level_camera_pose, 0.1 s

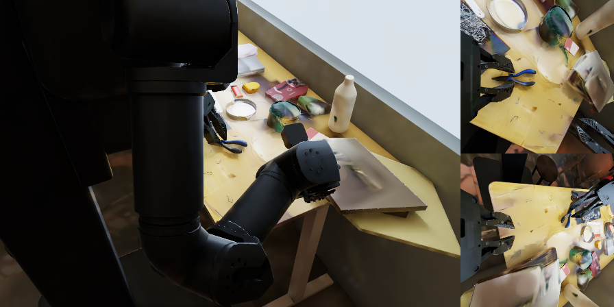R 140 733 629, -15 87 48, 96 0 29, 21. L -27 764 888, 46 87 -18, -36 0 -93, 28. Camera 783, 0 68 74, 100 0 0
R535683407485587548596500529021 L493691472546587482464500407028

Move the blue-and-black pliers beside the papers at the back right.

R535683407486587548596500529020 L493690472546587482464500407000
